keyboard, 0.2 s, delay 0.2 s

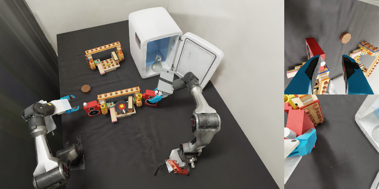R 73 922 524, -61 78 16, 26 0 97, 35. L -369 840 441, 8 83 55, -40 -48 78, 45. Camera 1030, 1 86 51, 100 -1 0

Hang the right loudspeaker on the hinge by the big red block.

R> x35
